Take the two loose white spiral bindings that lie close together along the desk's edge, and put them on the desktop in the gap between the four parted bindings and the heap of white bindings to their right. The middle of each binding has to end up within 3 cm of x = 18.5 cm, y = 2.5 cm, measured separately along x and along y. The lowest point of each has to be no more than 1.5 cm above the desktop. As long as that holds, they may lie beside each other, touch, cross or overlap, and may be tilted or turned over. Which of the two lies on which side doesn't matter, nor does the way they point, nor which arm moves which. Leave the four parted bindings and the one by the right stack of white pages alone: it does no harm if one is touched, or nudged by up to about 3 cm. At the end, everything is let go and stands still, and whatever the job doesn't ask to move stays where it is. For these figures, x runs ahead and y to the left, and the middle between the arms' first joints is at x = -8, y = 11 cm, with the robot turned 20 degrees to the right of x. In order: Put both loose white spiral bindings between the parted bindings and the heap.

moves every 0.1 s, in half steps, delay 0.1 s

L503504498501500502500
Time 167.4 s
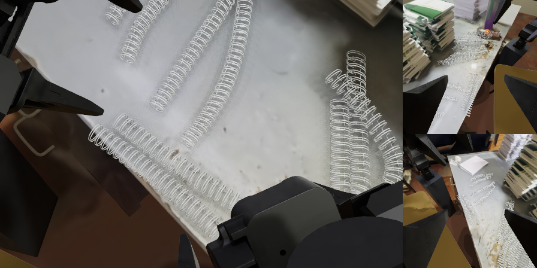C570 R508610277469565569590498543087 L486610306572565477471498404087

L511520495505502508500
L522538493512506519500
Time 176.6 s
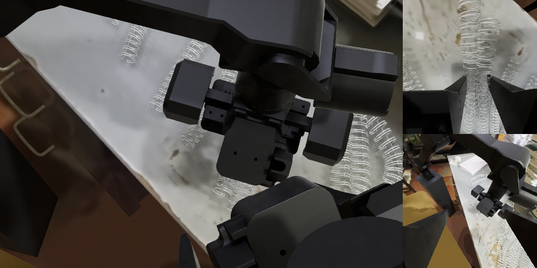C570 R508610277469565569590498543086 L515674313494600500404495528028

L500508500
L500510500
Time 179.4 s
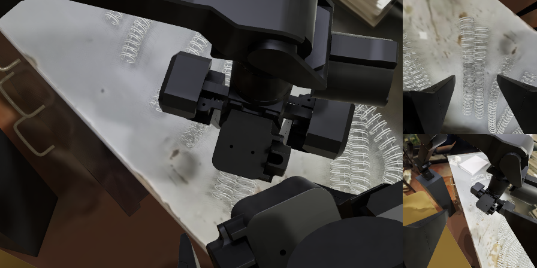C570 R508610277469565569590498543086 L515667313500600500404500528085

L496470500498500489500
L496482500
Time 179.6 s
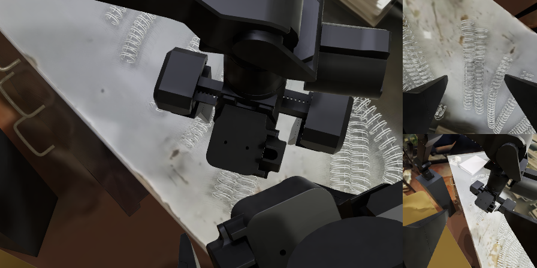C570 R508610277469565569590498543086 L514663313504600499404504528087

L494482501500500493500
L491476501499500491500
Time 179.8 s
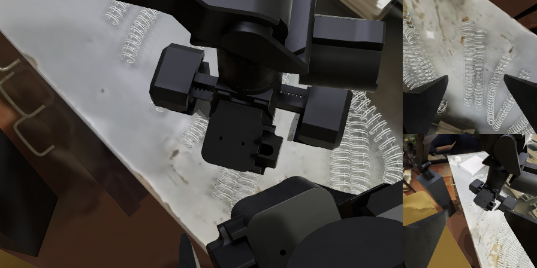C570 R508610277469565569590498543086 L514662313505600499404505528086

L489470502500500488500
L491476501499500491500
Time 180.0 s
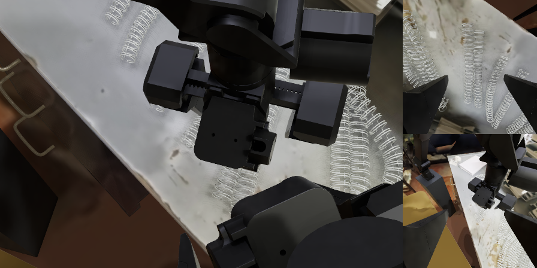C570 R508610277469565569590498543086 L513659313510600499405510528086

L496490500
hold
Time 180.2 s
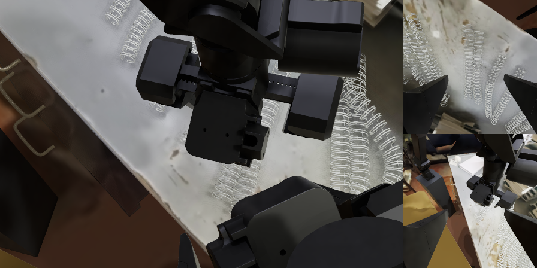C570 R508610277469565569590498543086 L512657313512599499405512528086

hold
hold
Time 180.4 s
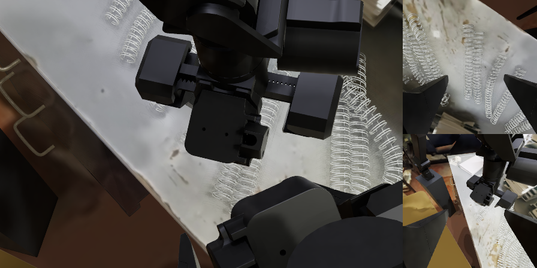C570 R508610277469565569590498543086 L512657313512599499405512528086

hold
hold
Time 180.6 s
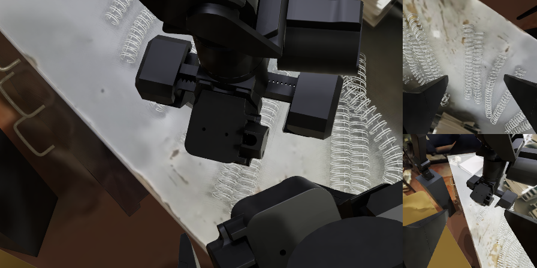C570 R508610277469565569590498543086 L512657313512599499405512528086

hold
hold
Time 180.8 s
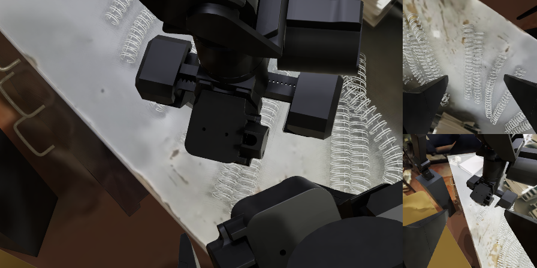C570 R508610277469565569590498543086 L512657313512599499405512528086

hold
hold
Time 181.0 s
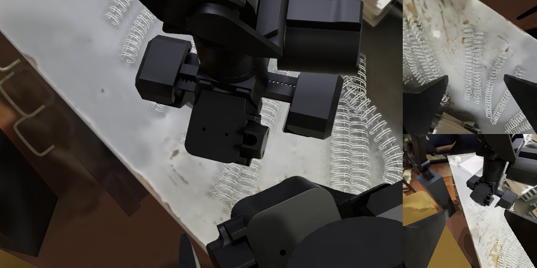C570 R508610277469565569590498543086 L512657313512599499405512528086

hold
hold
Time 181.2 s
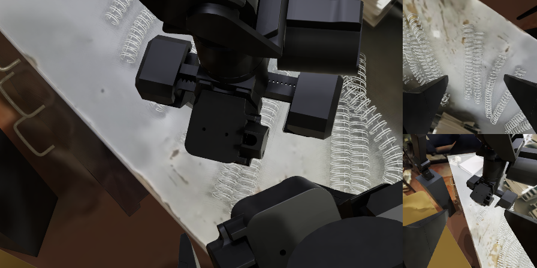C570 R508610277469565569590498543086 L512657313512599499405512528086

hold
hold
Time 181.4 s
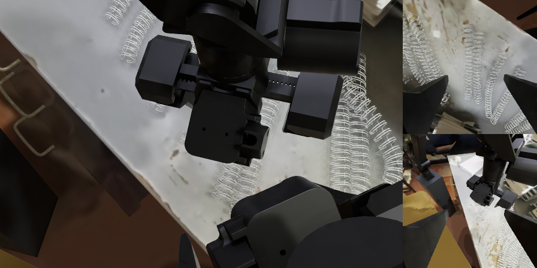C570 R508610277469565569590498543086 L512657313512599499405512528086

done
